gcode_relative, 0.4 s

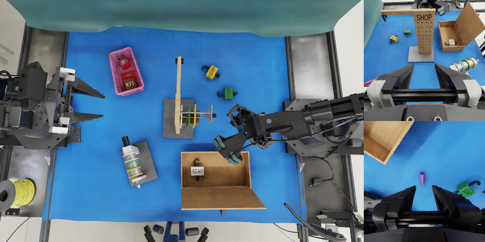R -14 -229 67, 14 -10 -99, 70 71 2, 33. L 2 196 246, 0 -88 -47, -100 1 -1, 42. Camera -132 -15 771, 19 0 -98, 2 -100 1

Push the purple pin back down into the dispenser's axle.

T1 G91 G1 X0.0 Y0.0 Z0.0 A0.1 B0.0 C-0.1 S31.7
T2 G91 G1 X-1.3 Y1.6 Z2.0 A-1.3 B0.6 C0.3 S42.1
